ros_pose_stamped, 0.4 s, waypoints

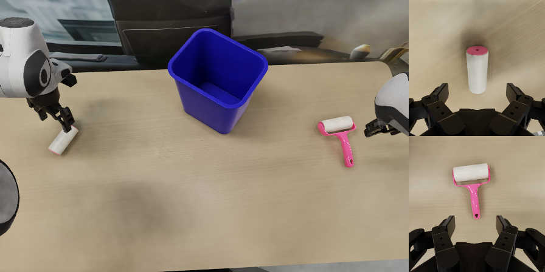R 438 -514 202, 12 1 -99, 6 -100 0, 60. L 537 407 102, -30 16 -94, -49 -87 0, 85. Camera 174 -38 862, 37 -1 -93, -3 -100 0
right_pose: {position: {x: 0.4383, y: -0.5135, z: 0.2016}, orientation: {x: -0.998, y: -0.028, z: -0.061, w: 0.002}}
right_gripper: {position: 0.0603}
left_pose: {position: {x: 0.5368, y: 0.4065, z: 0.1018}, orientation: {x: -0.953, y: 0.247, z: 0.167, w: 0.042}}
left_gripper: {position: 0.0849}

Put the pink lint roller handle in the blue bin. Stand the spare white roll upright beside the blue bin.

right_pose: {position: {x: 0.4632, y: -0.5040, z: 0.0464}, orientation: {x: -0.995, y: -0.085, z: -0.059, w: 0.003}}
right_gripper: {position: 0.0600}
left_pose: {position: {x: 0.5173, y: 0.4164, z: 0.0281}, orientation: {x: -0.953, y: 0.247, z: 0.167, w: 0.042}}
